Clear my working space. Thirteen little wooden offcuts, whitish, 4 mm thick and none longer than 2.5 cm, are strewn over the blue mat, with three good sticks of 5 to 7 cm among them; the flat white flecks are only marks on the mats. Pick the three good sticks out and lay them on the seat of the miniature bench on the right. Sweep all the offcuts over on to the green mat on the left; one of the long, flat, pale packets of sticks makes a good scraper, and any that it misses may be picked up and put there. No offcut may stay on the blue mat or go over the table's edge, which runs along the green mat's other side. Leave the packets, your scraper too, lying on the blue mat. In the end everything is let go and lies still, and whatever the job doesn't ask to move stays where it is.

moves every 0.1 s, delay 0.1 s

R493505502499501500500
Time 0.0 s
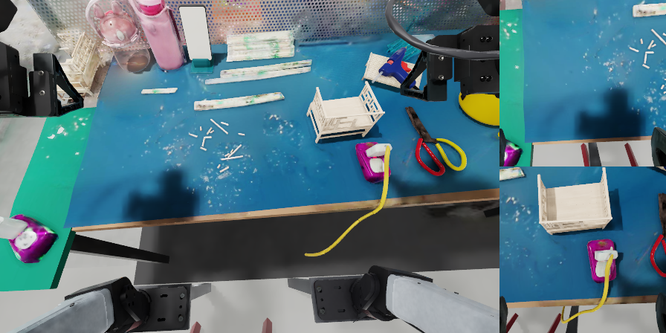C565 R562560315496588547600501506098 L425561308496589546600502505098

R486510504499502501500
R470522508497507502487
R460530511496511503487
R449536515494519504475
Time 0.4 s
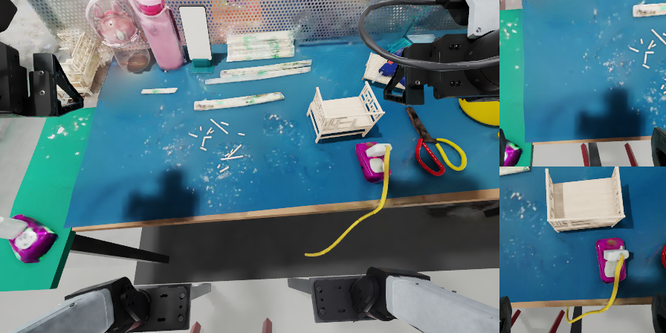C565 R553567317494591542600503507086 L425561308496589546600502505098

R445540520493526505482
R443545524491532505471
R442550525489535506480
R442549523489537506472
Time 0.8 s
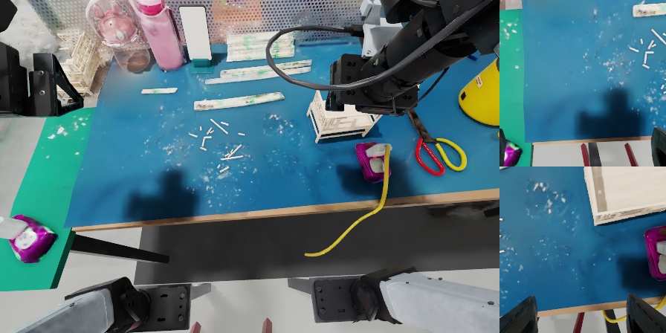C565 R531582322497595531599506489049 L425561308496589546600502505098

R442546522490538506482
R440543523491537506480
R439542524492536506489
R441547522492533506494
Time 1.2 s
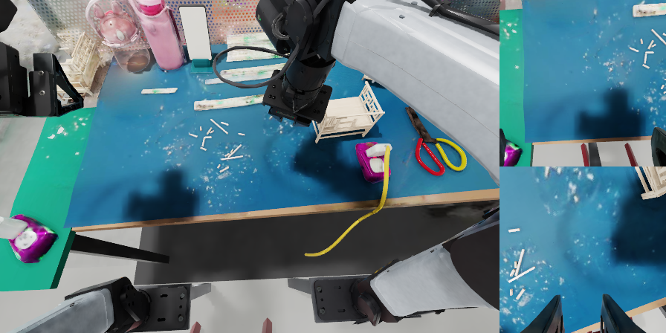C565 R510599328501598518591506459021 L425561308496589546600502505098

R441552518492531506500
R450552514493524505500
R457551511495519504500
R471540507497513503500
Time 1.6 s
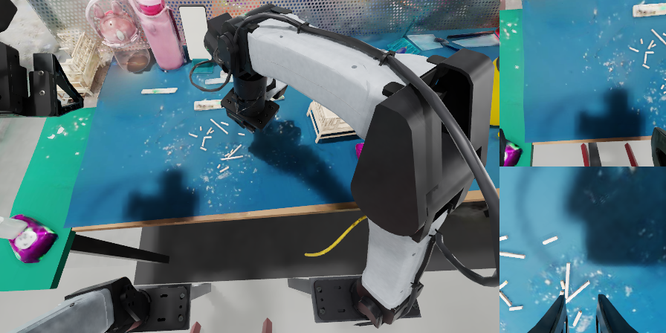C565 R493618334500599510579506439021 L425561308496589546600502505098

R480530506499508502500
R489515504500505501500
R494507502500503500500
R498503500
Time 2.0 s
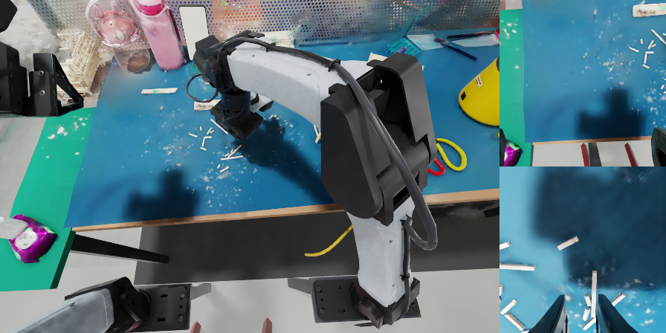C565 R488624336498599510575508434021 L425561308496589546600502505098

R499503498
R500503498
R500504498
R501504497
